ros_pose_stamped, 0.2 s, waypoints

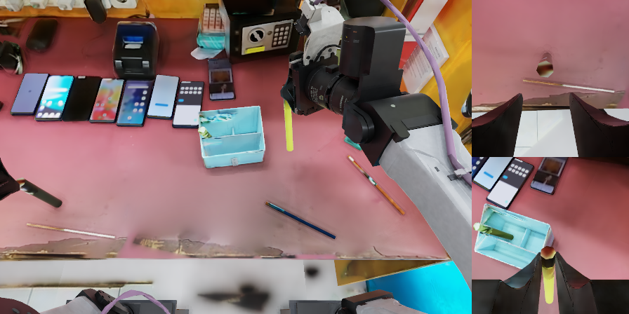R 394 -100 246, 76 43 -48, 46 -89 -7, 14. L 225 426 185, 57 0 -82, -1 -100 0, 50. Camera 31 -1 667, 46 0 -89, 0 -100 0
right_pose: {position: {x: 0.3941, y: -0.0997, z: 0.2458}, orientation: {x: -0.840, y: -0.185, z: -0.487, w: 0.149}}
right_gripper: {position: 0.0136}
left_pose: {position: {x: 0.2253, y: 0.4264, z: 0.1848}, orientation: {x: -0.954, y: 0.003, z: -0.301, w: 0.001}}
left_gripper: {position: 0.0501}

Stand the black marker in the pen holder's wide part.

right_pose: {position: {x: 0.3961, y: -0.0937, z: 0.2418}, orientation: {x: -0.842, y: -0.185, z: -0.485, w: 0.148}}
right_gripper: {position: 0.0000}
left_pose: {position: {x: 0.2304, y: 0.4214, z: 0.1748}, orientation: {x: -0.954, y: 0.006, z: -0.300, w: -0.001}}
left_gripper: {position: 0.0511}
